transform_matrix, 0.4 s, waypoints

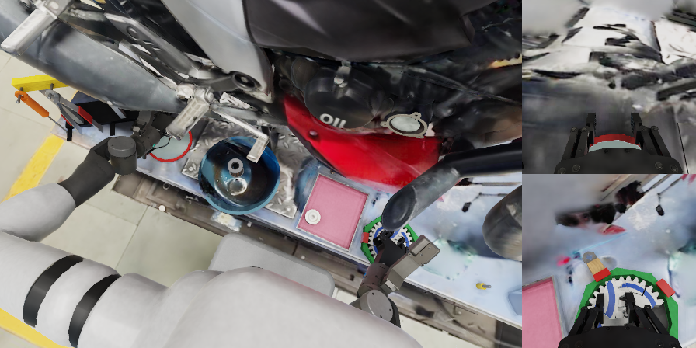R 324 -243 82, 78 -26 -57, -35 -93 -6, 26. L 442 453 34, 80 1 -59, 0 -100 -1, 42. Camera 106 39 904, 28 12 -95, 38 -92 0
right matrix: 0.517 -0.350 0.781 0.324 -0.247 -0.935 -0.256 -0.243 0.819 -0.060 -0.570 0.082; gripper: 0.026
left matrix: 0.594 0.005 0.804 0.442 -0.003 -1.000 0.008 0.453 0.804 -0.008 -0.594 0.034; gripper: 0.042

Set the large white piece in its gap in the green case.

right matrix: 0.521 -0.581 0.626 0.284 -0.373 -0.814 -0.445 -0.292 0.768 -0.001 -0.640 0.058; gripper: 0.000
left matrix: 0.594 0.006 0.805 0.442 -0.003 -1.000 0.009 0.453 0.805 -0.008 -0.594 0.035; gripper: 0.043
